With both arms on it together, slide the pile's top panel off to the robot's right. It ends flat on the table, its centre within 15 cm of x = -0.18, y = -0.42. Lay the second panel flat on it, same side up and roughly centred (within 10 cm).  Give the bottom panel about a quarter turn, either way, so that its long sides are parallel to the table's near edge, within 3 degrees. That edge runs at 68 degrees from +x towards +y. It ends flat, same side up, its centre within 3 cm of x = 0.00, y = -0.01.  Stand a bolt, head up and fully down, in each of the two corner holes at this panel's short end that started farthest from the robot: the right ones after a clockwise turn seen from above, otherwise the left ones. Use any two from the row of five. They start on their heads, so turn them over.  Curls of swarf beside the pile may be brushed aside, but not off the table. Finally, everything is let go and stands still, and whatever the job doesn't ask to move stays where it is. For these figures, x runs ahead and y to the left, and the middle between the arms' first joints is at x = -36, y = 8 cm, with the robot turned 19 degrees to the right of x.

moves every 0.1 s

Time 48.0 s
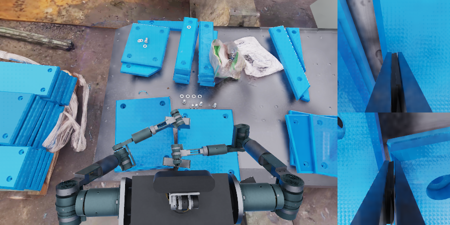C569 R515824295501599510401500511000e596758309 L523826351514599499598486487000e441759304

R498500505 L496499491499500502500
R499500504 L496500492499500502500
R499499504 L497500492499500502500e504505493
R499499504e501504496 L498500493e504505493
R500500504e501505496 L499500493499500501500
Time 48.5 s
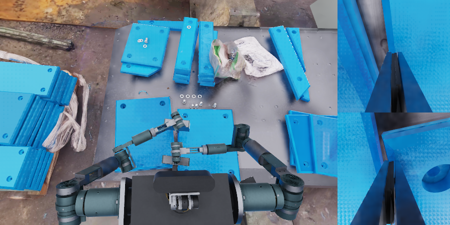C569 R514823298501599510401500511000e596757309 L520826347510599498599490487000e441760302

R500501502 L498500494
R500500502 L498500496
R500494501 L499494498
R500488501 L500488500
R499486501 L501486501
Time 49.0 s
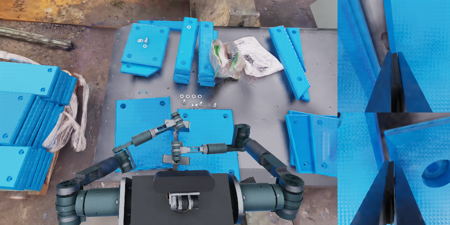C569 R515821298501599510401500511000e596757309 L520823345510600497599490487000e441761302

R499489501 L500490501
R499495501 L500496500
hold
hold
hold
R505504499500498500500 L498504499499498501500
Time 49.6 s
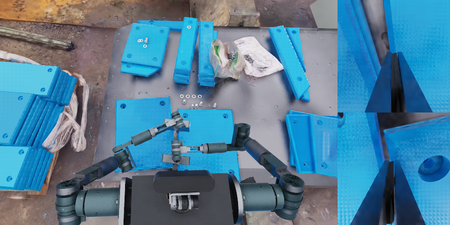C569 R515819298501599510401500511000e596757310 L520821345509600497599490488000e441761302

R509509499500495500500 L495508498499495502500
R511511499500494500500 L494509498500494502500
R511510499500495500500 L494510497500495501500
R511510499500495500500 L494510497499495501500
R507506500500497500500 L496507498499497501500
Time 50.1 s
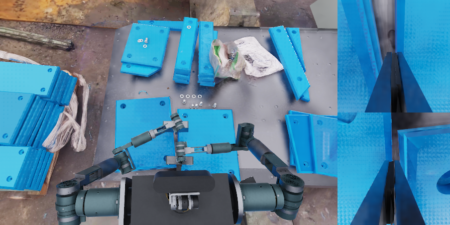C569 R520824298500599510400500502000e602757310 L517825344507600497600493497000e441762300

R503505500 L499508499
R500506500 L500512499
R500507500 L499514499
R500507500 L499515499
R500507499 L499515499e502505492
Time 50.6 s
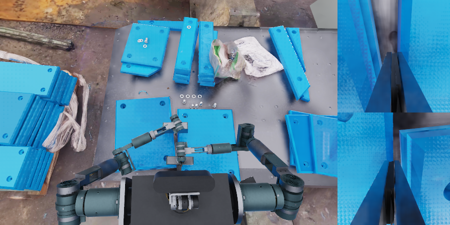C569 R520827298500599510400500501000e603758310 L517832344507600497600493498000e441763299

R500506499 L499513499e503505492
R500507499 L500513498
R500507500 L501514499
R501507500 L500515499
R501507499e502506494 L500514499
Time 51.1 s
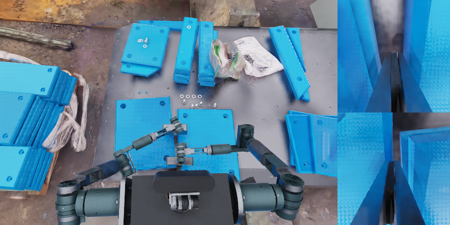C569 R520830298500599510400500501000e603759309 L517839343507600497600493498000e442765297

R501507499e502506494 L500513499
R500504499 L502507499501500499500
L503502499
L504501500501501499500
L504500500501502498500
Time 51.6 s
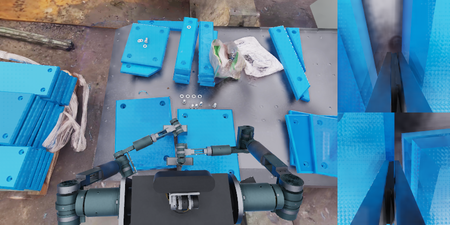C569 R520832298500599510400500501000e603760308 L518842343508600499600492497000e442765296

L503500500500503498500
L503501500500503499500
L504500500501502499500e503502495
L505500500501502498500e503503495
L506500499501505498500
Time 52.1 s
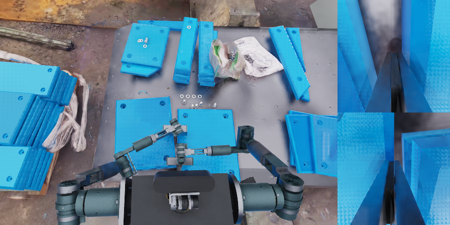C569 R520832298500599510400500501000e603760308 L518842344509600499599491493000e442766295

L505500500501508498500
L506499500502512498500
L506500501502514498500
R500499500 L506499501502515498500
L506499501503516498500
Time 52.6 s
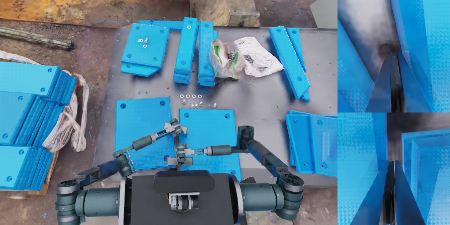C569 R520832298500599510400500501000e603760308 L520843345512599500595489470000e441765297

Re501504496 L505499501503516498500e501502497
R500500500500501500500e501504495 L505499501503515498500e503502496
R501502499 L507499500502514498500
R502504500 L507499500502514498500
R504508499 L507499501503515498500
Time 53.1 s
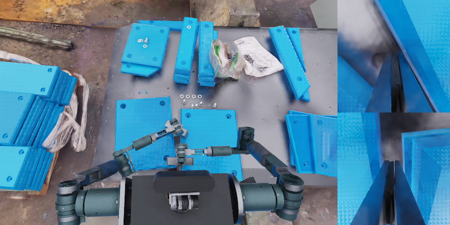C569 R520832298500599510400500502000e604761306 L522843345514599501583488445000e441765297

R505510499 L507499501504517497500
R506511499 L508499501504516497500e502502496
R505510499500501500500 L506500501503515498500e504502494
R505509499 L507499500502514498500
R505509499 L507499501503514498500
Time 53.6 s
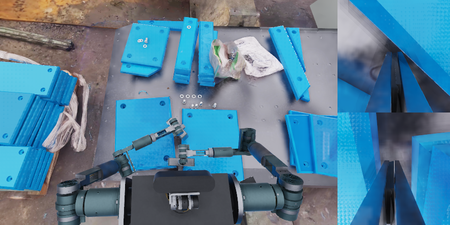C569 R522838297500599510400499503000e607763305 L524843346518598502563490423000e441765297

R505509500 L507499501503514498500
R505509500 L506499501503514498500
R506505499 L506499500503513498500e503502495
R507502498 L506499500503512498500e504504493
R507500498 L507499499503512497500
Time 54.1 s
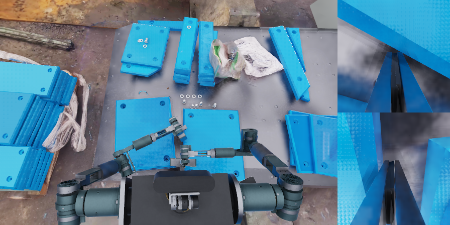C569 R525840297500599510400500503000e609763304 L526843347521598502543493410000e441765297

R507500498 L506499499503513498500
R507500499 L505499499503512499500
R507500499 L506498500503512498500
R508500498 L506498500503512498500e503502495
R508500498 L506498500503511498500e504503494
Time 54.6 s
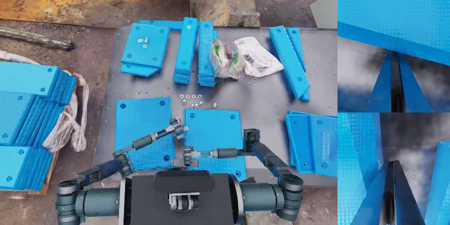C569 R528840296499599510400498503000e613763304 L529842347524597502520497402000e441765297

R511500497 L511498497502505496500
R514500497 L513499496501501495500
R510500498 L509499497
R510500498 L509499497500500497500
R513500497 L512499496501499496500
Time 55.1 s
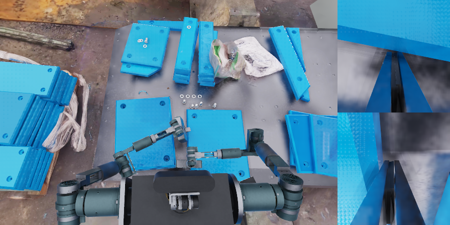C569 R533840295499599510400498502000e618763304 L533842346530595504518498402000e441766295

R515500496 L514499495501499496500e505505489
R512500497 L511499496501500497500e505504491
R510500498 L510499496500500496500
R510499498 L510499497500500496500
R511500498500499500500 L511499497500500495500
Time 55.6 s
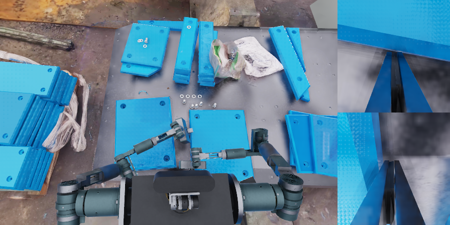C569 R539840294499599510400499502000e623762304 L538842345536593505519498402000e443768292

R511500498 L511499497500500495500
R511500498 L510500497500499496500
R510500498 L511499497500500496500
R511500498 L511499497500500495500
R511500499 L511499498501500495500
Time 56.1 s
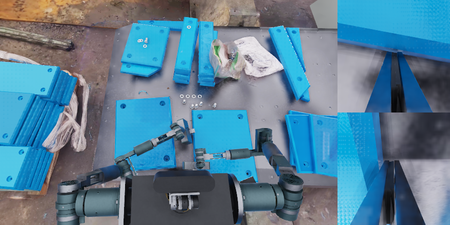C569 R544839293499599510400498501000e628761304 L543842344544590506519498402000e443769290

R511500499499500498500 L511499498501500496500
R511500499 L511499497501499496500
R510499499499501498500 L511499498501499496500
R510499499 L511499497500500496500
R500500500 L500500500500500500500
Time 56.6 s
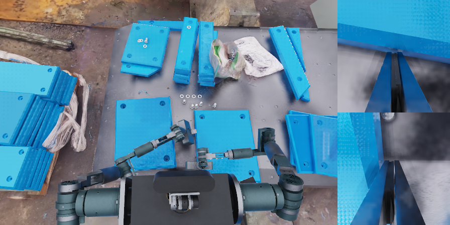C569 R549839292501600509400501501000e631760305 L547842343548588507519498402000e443770288

R500500500 L500500500500500500500
L508495500501500497500
L500498500
Le498500500
hold
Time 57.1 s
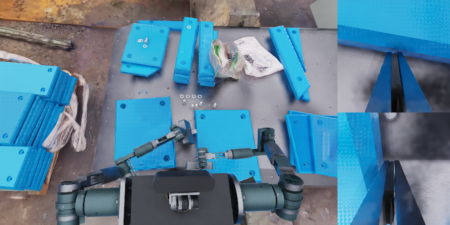C569 R549839292502600509400502502000e630760305 L548841343550586508519498402000e442770288

L498501499500500499500
L496502498500499498500
L498502498
L501501499
R501500500 L503499500
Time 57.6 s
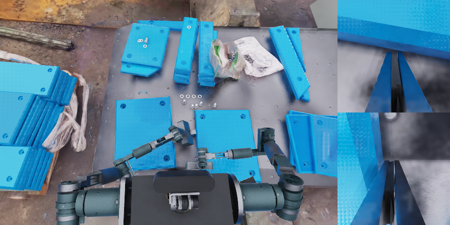C569 R549839292502600509400502502000e630760305 L547842343551586508520498402000e441771287

L502499500
L503499500
R501501500 L503499500
L503499499
R501500500500499500500e501495505 L503499500
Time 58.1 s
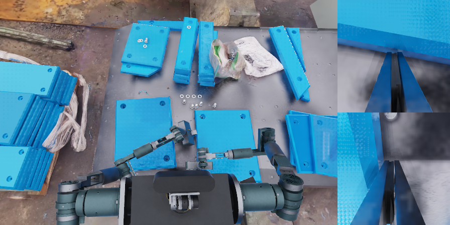C569 R549839292501600509400501502000e631760305 L548841342551586508520498402000e442771287

Re501495506 L503499500
R502500501 L503499500
R503500500 L504499500
R504500499 L505499499500500499500
R504500499 L505499499500500498500
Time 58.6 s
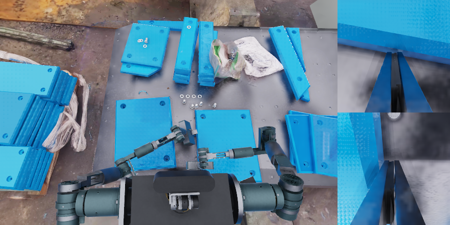C569 R550839292501600509400501501000e631759306 L549841343550586508520498402000e443770287

R505500499499500499500 L505499499500500497500
R506500499 L506499499
R506500500 L506499499501500498500
R507500500499500498500 L507499500501500496500
R508500499e501495505 L508499499500499496500
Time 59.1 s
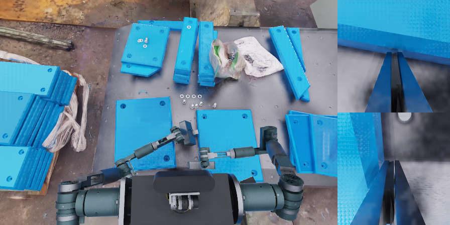C569 R553839292503600507400503501000e633758306 L552841343555583509520498402000e443771286

R507500500499501498500e501494506 L508499499501499496500
R508500500498501498500 L509499499501500496500
R507500499498500498500 L508500499501500496500
R508500500 L508499499501500496500
R507500500499500498500 L508499499500500496500
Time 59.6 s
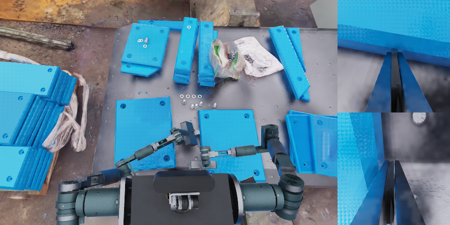C569 R557839291507600505400507501000e634756308 L556841343560579511520498402000e443772284

R508500500 L509500499500500496500
R508500500499500498500 L509500499501500496500
R508500500499500498500 L508499499501500496500
R501499500 L502498499500500499500
R496497501501500500500 L496499499499500502500
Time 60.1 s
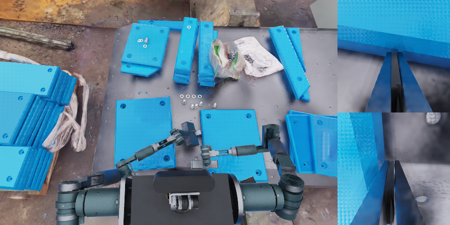C569 R559839291510599503400510501000e635755308 L559841343564576512520498402000e444772284

R494496501502500501500 L495498500499500503500
R494496500e495496506 L494499500499500503500
R496494500e496494507 L496495501
R497491501 L498491501
R498490501 L499490501
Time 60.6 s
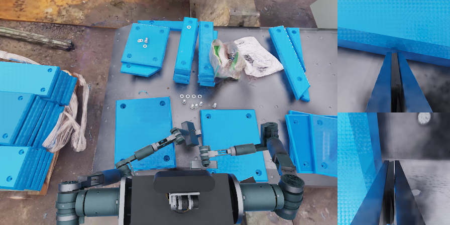C569 R558836291509599505400509501000e633754310 L558837342562578511520497402000e443772284

R498490501 L499490501
R497490501 L498490500
R497490501 L498490500
R498490501 L498490501e495500505
R498490501e497492509 L498490501e495499505
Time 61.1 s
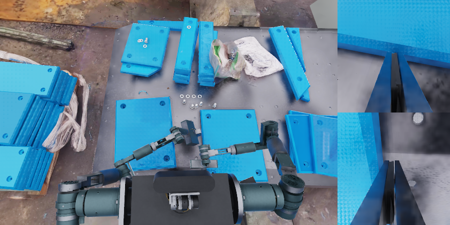C569 R557830292509599505400509501000e632752312 L556832342562578511520497402000e442772285

R498490501e496491510 L498490501
R498490502 L499490501
R498494501 L499494501
hold
hold
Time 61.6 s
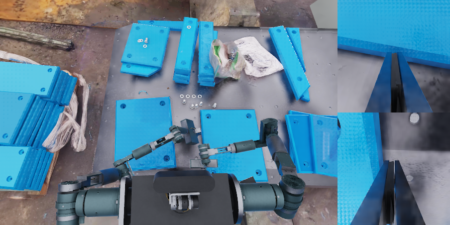C569 R556827292509599505400509501000e630750315 L556829343562578511520497402000e439771287

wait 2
L488500514501498502500e493498509
L459497551502491506500e476490530
L425486593505483510500e458477553
L405469615507478512500e448464562
L407458608508478510500e451459555
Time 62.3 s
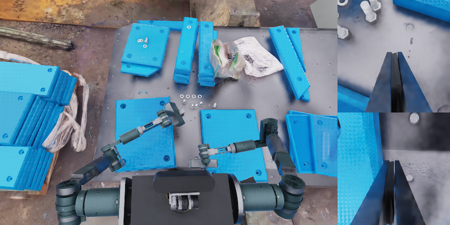C569 R556827292509599505400509501000e630750315 L523821380545584530545507411000e424763304

L436464574506484505500e466469535
L473482531503494502500e486486514
L495496506
hold
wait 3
L489501512499494500500e501498501
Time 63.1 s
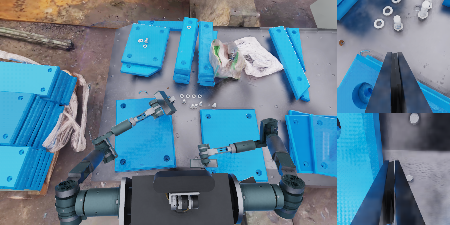C569 R556827292509599505400509501000e630750315 L511815393538585537554512417000e417755313

L461503540495479500500e505494504
L431507562490463499500e510489508
L413513562486453498500e513486510
L413520544484452497500e514485509
L432522521485460497500e513487507
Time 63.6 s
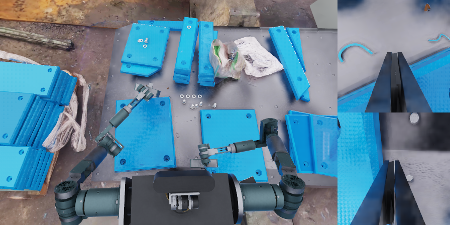C569 R556827292509599505400509501000e630750315 L472823417512593536596497473000e421750316

L460516506490475498500e509492505
L486505500496491499500e503497501
L498500500
hold
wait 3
L501506500
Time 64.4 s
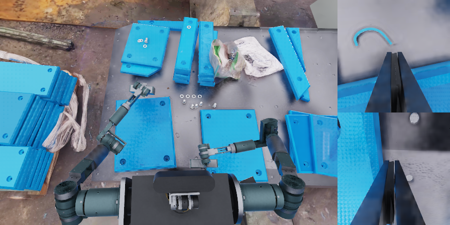C569 R556827292509599505400509501000e630750315 L466826417509595531599495488000e423748317

L501512499
L501514498
L501514498
L501514499e497496503
L502514499e497495504
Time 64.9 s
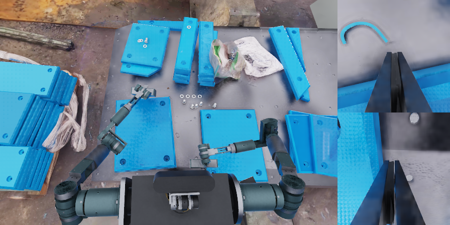C569 R556827292509599505400509501000e630750315 L467833416510595531599494488000e425748318

L499514499
L500514499
L501508497
L501502495
L500500494
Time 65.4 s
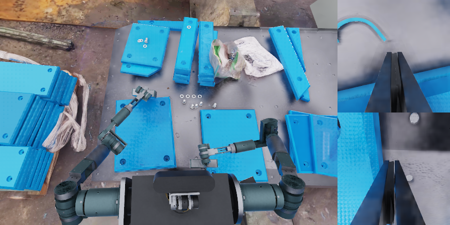C569 R556827292509599505400509501000e630750315 L468836416509594532599494488000e425748318

L500500494e488504499
L500500496e489501501
L498500497
L500500497
L500501496
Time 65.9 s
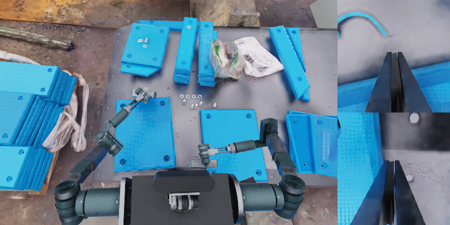C569 R556827292509599505400509501000e630750315 L467835414509594532599494488000e421749317

L500501496
L500501496
L500501495e491500501
L499501494e491499501
L498501495
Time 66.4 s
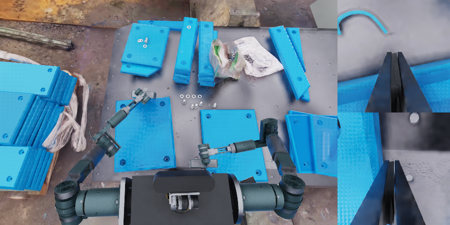C569 R556827292509599505400509501000e630750315 L467835413509594533599494488000e418750317

L500501495498500500500
L500502494
L501501494498501501500
L501501493
L501501494498500500500
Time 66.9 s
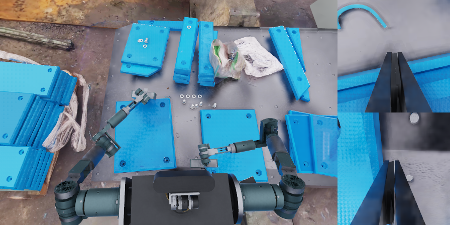C569 R556827292509599505400509501000e630750315 L467835411509595531599495488000e417750317

L500502493497500500500e498496503
L500501494e498496503
L500501494498500501500
L501501494497500500500
L501501494
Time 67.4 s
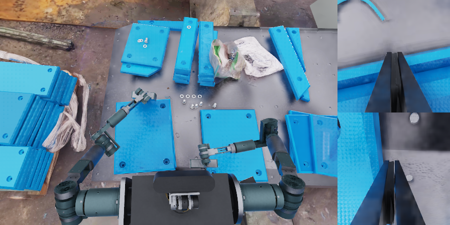C569 R556827292509599505400509501000e630750315 L468834409509596527599494488000e417749317

L501501493498501501500
L501501492497501501500
L501501492
L501501493498500501500
L501501493497500501500
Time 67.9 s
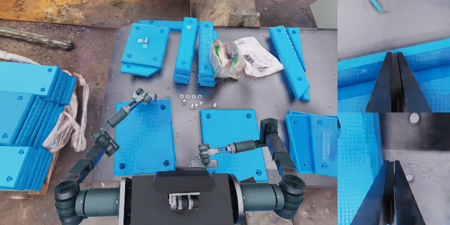C569 R556827292509599505400509501000e630750315 L468834406508597524599495488000e417749317

L501500492
L501500492498501500500
L500501492498501501500
L501501493498500501500
L501501493497500501500
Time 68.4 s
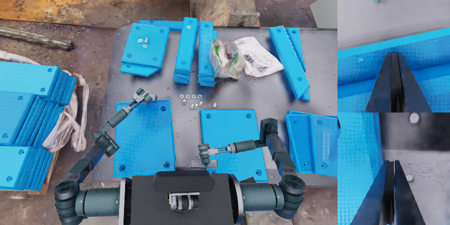C569 R556827292509599505400509501000e630750315 L469834403507597521599496487000e417749317

L501501492
L501500493498501500500
L500501492497501500500
L501500493
L501500493498500501500
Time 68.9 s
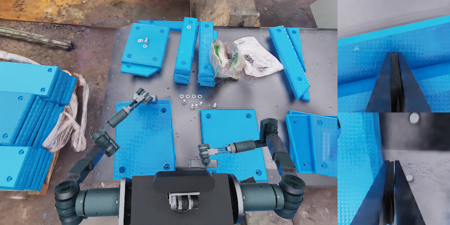C569 R556827292509599505400509501000e630750315 L469833400507598518599496487000e417749317

L501501492497500501500
L501500493
L501500493498501501500
L501501492
L502500493498500501500
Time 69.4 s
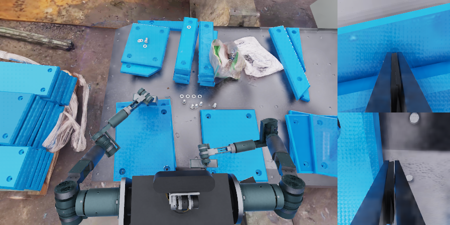C569 R556827292509599505400509501000e630750315 L469833397505599515599497486000e417749317

L501501492497500501500
L501500493
L501500493498501500500
L501500492497501500500
L501500492
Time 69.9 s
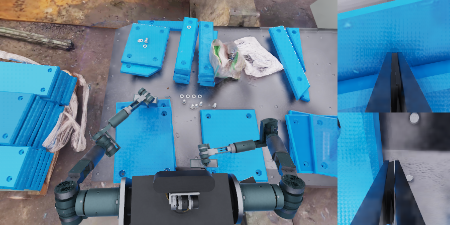C569 R556827292509599505400509501000e630750315 L470833394505599511599497486000e418749317

L501500493498500501500
L501500493497500501500
L501500498
L500501503
L500501505
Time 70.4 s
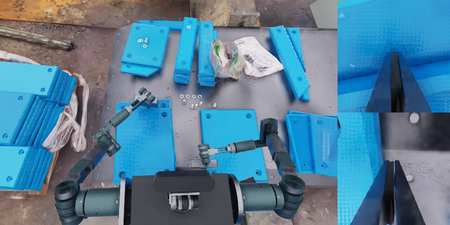C569 R556827292509599505400509501000e630750315 L470833392504600507599497486000e420748318

L500500506
L501500507
L500500509
L500494506
L500488502
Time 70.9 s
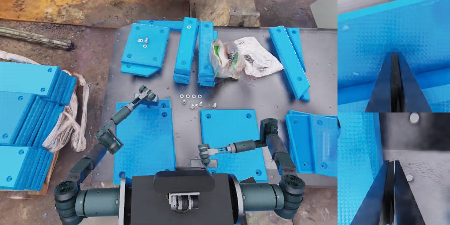C569 R556827292509599505400509501000e630750315 L471832395504600507599497485000e422745320

L501486501
L500486501
L500486501
L500486501
L500486501
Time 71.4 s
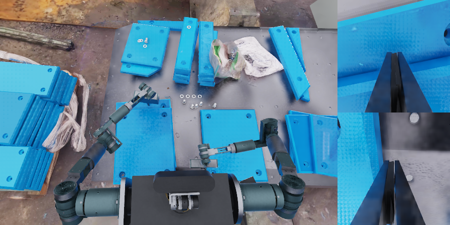C569 R556827292509599505400509501000e630750315 L471825395504600507599497485000e420744320

L500486501
L500490501
L500496501
hold
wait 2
R502501500502497499500e499500500
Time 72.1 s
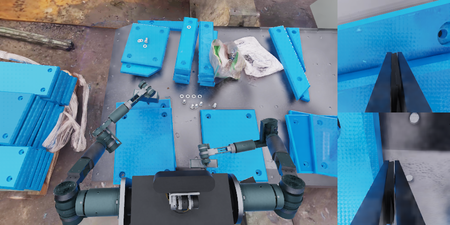C569 R556827292509599506400509501000e630750315 L471822396504600507599497485000e420744321

R506500501506488497500e494501501
R509498503511477493500e487501504
R510495507515468490500e479500505
R507489510518462488500e475500506
R503481513521460487500e472499506
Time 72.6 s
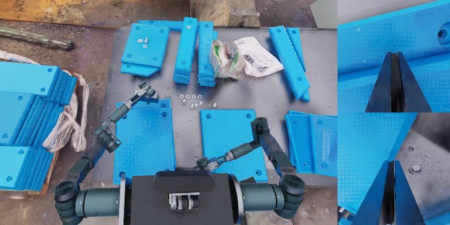C569 R561824297513591538416531456000e621750317 L471822396504600507599497485000e420744321

R496474515523460487500e470498506
R492468514524463487500e470497506
R489466510522468489500e471497505
R488468507519474491500e476496504
R491474504515481494500e482497503
